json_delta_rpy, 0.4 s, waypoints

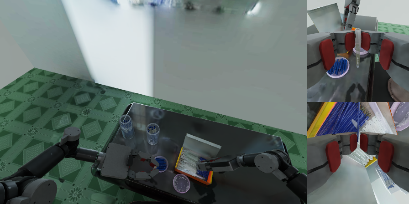R 387 -269 36, 22 46 -86, -39 85 35, 16. L 322 -22 164, -4 -93 -37, -100 4 -1, 13. Base. Camera 81 0 925, 67 0 -74, 1 -100 1

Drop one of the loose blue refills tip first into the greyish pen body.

{"right": {"position": {"x": 1.6, "y": -0.1, "z": -0.6}, "grip": 0.15}, "left": {"position": {"x": -0.2, "y": 0.0, "z": -0.1}, "rotation": {"roll": 0.0, "pitch": 0.1, "yaw": -0.1}, "grip": 0.12}}
